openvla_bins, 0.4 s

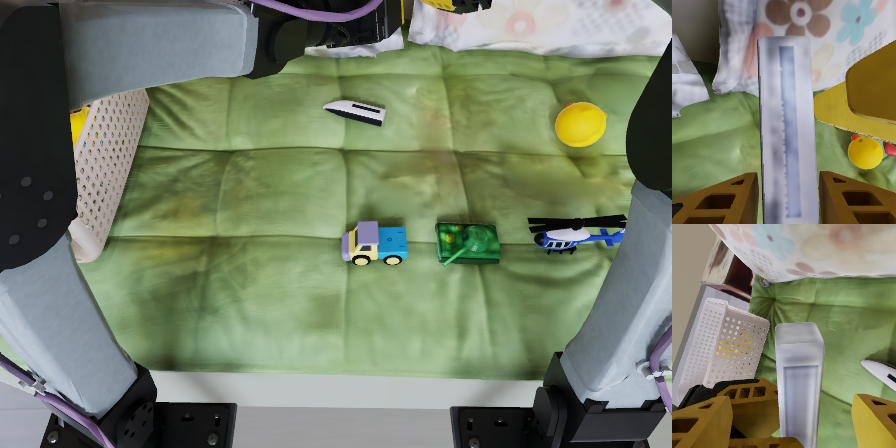R 93 -306 553, -79 -12 60, 59 12 80, 54. L 58 -269 567, 63 -38 67, 76 17 -62, 25. Camera 547, -1 -56 -83

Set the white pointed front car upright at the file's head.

121 126 133 130 129 128 150 129 128 128 128 128 128 55
